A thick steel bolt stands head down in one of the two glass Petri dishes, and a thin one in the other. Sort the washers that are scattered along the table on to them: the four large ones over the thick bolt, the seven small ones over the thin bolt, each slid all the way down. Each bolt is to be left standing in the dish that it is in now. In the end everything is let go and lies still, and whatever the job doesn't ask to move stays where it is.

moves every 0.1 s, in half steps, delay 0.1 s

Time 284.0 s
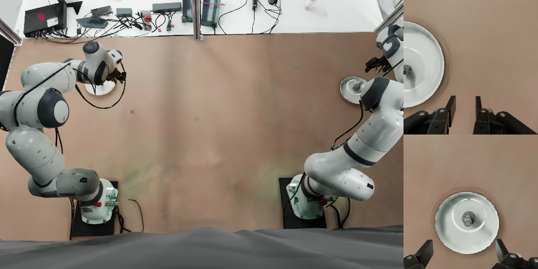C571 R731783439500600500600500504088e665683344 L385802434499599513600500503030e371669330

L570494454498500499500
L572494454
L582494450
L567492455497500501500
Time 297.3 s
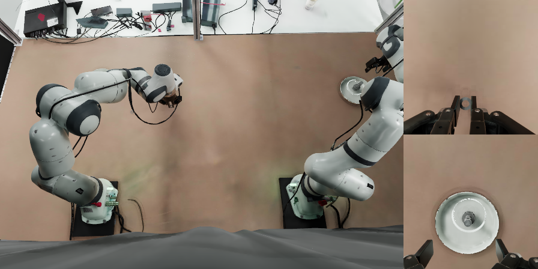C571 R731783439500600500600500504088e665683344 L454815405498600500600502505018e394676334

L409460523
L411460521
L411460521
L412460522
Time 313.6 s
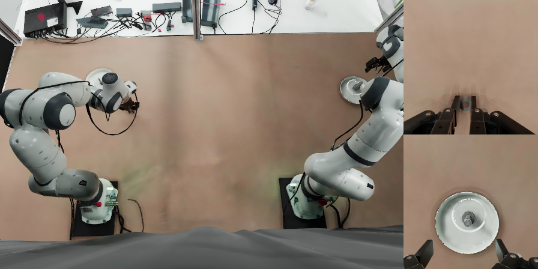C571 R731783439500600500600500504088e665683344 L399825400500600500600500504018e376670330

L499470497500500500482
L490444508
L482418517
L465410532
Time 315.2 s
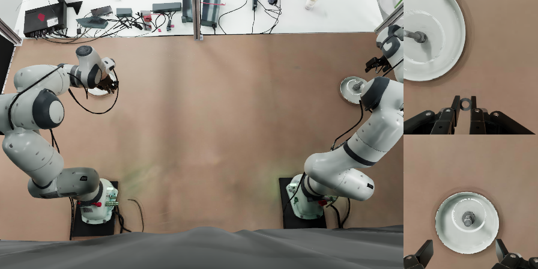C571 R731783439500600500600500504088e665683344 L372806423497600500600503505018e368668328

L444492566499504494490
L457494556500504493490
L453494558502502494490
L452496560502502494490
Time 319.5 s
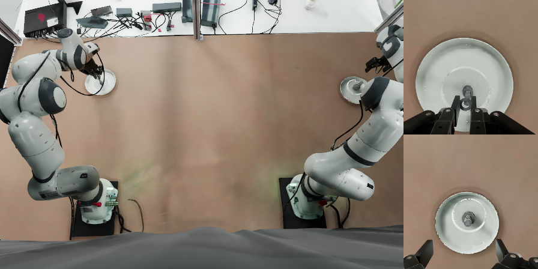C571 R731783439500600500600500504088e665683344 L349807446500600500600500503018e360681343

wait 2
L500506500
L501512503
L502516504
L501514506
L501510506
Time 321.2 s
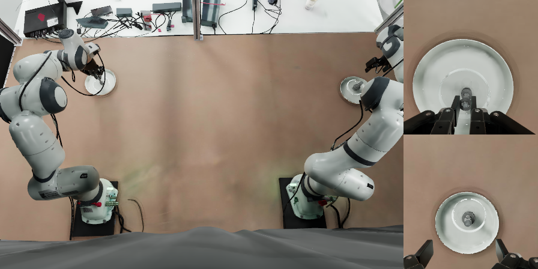C571 R731783439500600500600500504088e665683344 L350809447500600500600500504018e360682344

L499520494
L499522494
L499522494
L497522493
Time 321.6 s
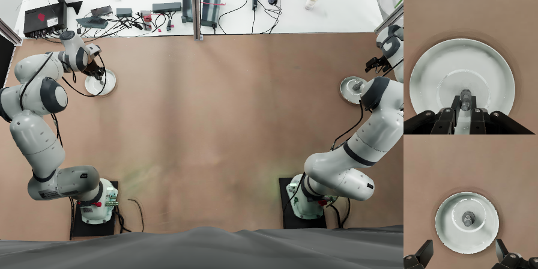C571 R731783439500600500600500504088e665683344 L350812447500600500600500504018e359683345

L497520493
L496520495
L496518495
L496514495
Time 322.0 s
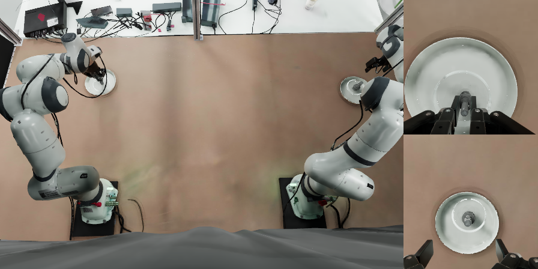C571 R731783439500600500600500504088e665683344 L350815446501600500600499504018e359685346

L496512495
L495506497499502502514
L495502497499502502513
L495500497501502503513
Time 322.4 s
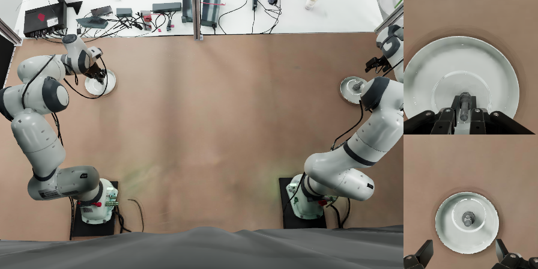C571 R731783439500600500600500504088e665683344 L350817446501600500600499504022e359685346

L495498497501502503505
L495482497
L494466494
L494436494499502502540
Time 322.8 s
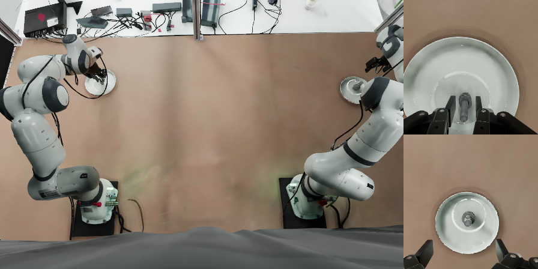C571 R731783439500600500600500504088e665683344 L350816447501600500600499504031e359685346

L495406492499502502540
L496374488497502501540
L498352485497502501540
L500354481497502501530
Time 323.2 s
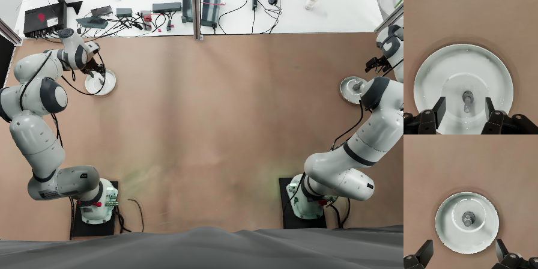C571 R731783439500600500600500504088e665683344 L349806449500600501600500504064e360682343

L504366479498502499517
L505396477
L507422478
L506454480
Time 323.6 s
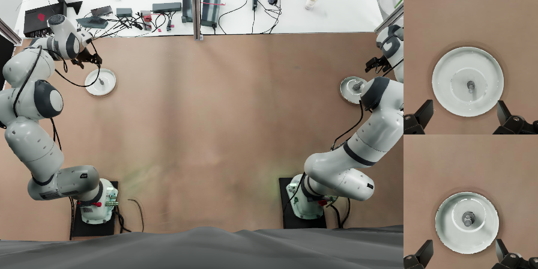C571 R731783439500600500600500504088e665683344 L349788448499600502600501504087e361675337

L506474483495502497500
L506486483495502497500
L505490484
L507488485
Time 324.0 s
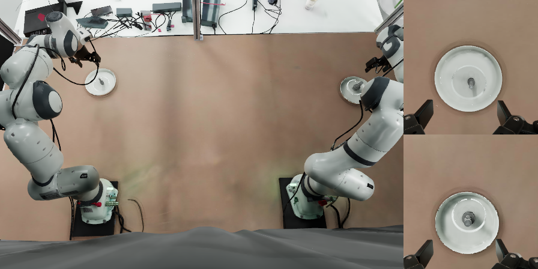C571 R731783439500600500600500504088e665683344 L349785448498600501600501504087e361674335

L506488487
L505488489
L501490491
L500492493
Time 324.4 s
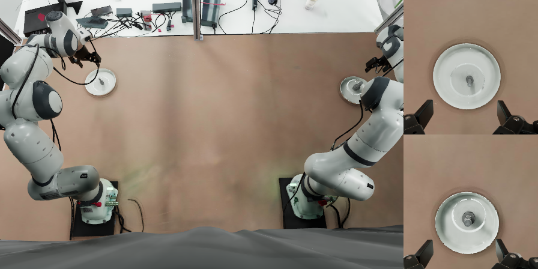C571 R731783439500600500600500504088e665683344 L350784447499600500600501504087e362674335

L499494494
L498498496
L498502496
L498504496
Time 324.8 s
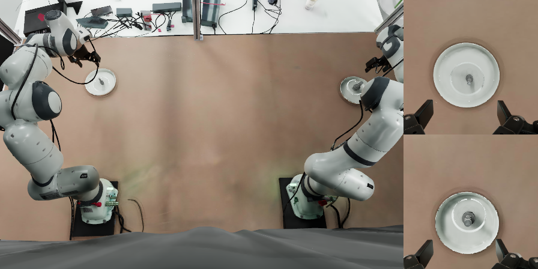C571 R731783439500600500600500504088e665683344 L350783447500600500600500503087e362673335

L499504497
L500504496
hold
hold
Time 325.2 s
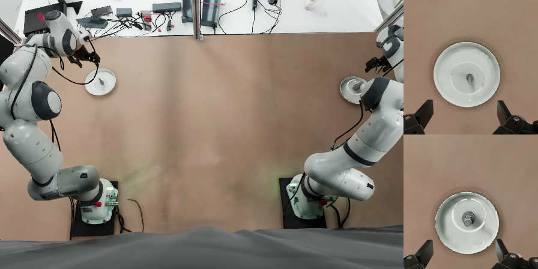C571 R731783439500600500600500504088e665683344 L349783446500600499600500503087e361673334

hold
hold
hold
hold
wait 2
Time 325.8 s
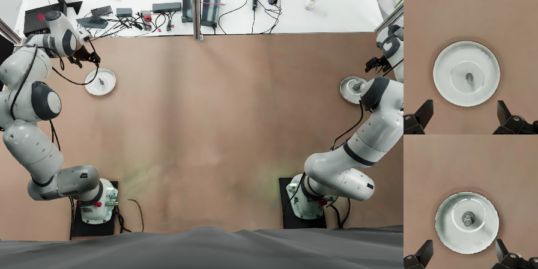C571 R731783439500600500600500504088e665683344 L350783446500600499600500503087e361673334

hold
hold
hold
hold
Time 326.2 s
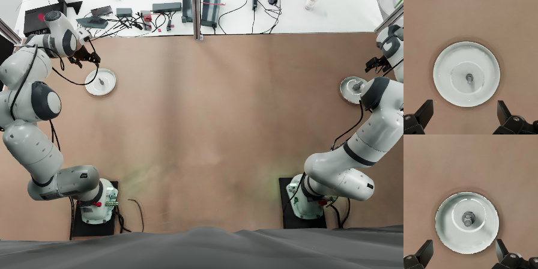C571 R731783439500600500600500504088e665683344 L350783446500600500600500503087e361673334

hold
hold
hold
hold
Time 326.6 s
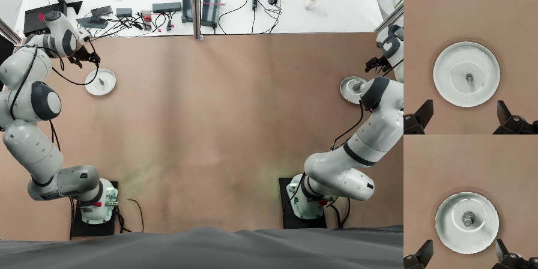C571 R731783439500600500600500504088e665683344 L350783446500600500600500503087e361673334

hold
hold
hold
hold
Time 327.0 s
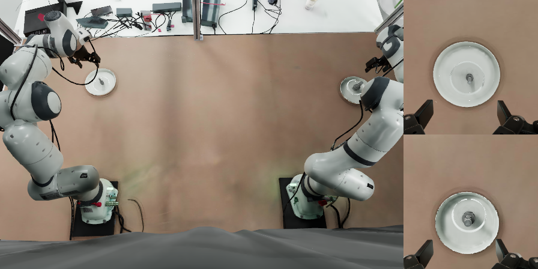C571 R731783439500600500600500504088e665683344 L350783446500600500600500503087e361673334

hold
hold
hold
hold
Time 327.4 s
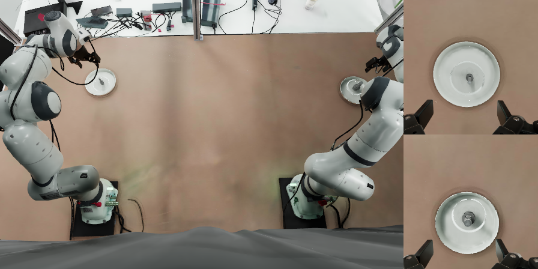C571 R731783439500600500600500504088e665683344 L350783446500600500600500503087e361673334

done
